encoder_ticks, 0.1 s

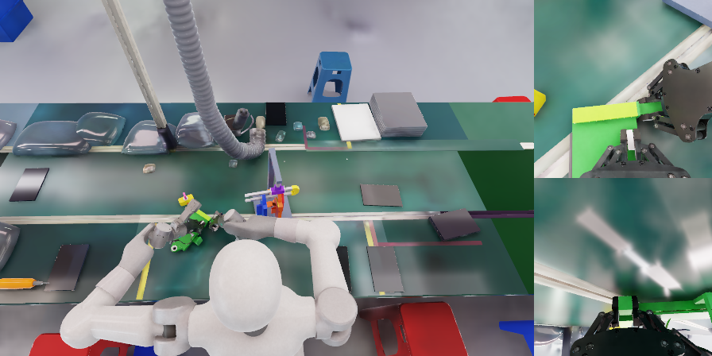R joints 71 2 -93 -73 -88 -41 25, 464 194 21, 36 47 -81, -82 58 -2, 15. L joints -28 71 47 -106 -59 35 -13, 450 243 37, 52 -44 -73, -63 -77 1, 8. Camera -97 -16 1244, 55 -3 -84, -4 -100 2
2851,2076,992,1215,1047,1576,2334,15,1730,2853,2585,838,1372,2444,1902,8

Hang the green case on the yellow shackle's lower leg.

2854,2057,992,1245,1041,1581,2324,0,1729,2852,2585,839,1373,2443,1896,0
